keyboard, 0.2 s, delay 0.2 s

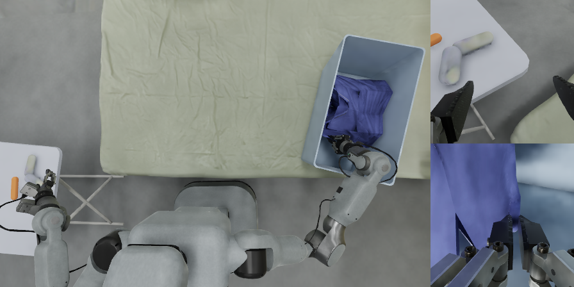R 418 1179 81, -25 89 39, -23 34 -91, 9. L -858 928 -103, -65 63 43, 56 1 83, 73. Camera 1820, -11 99 4, 99 11 0

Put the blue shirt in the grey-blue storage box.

R> f1 z36
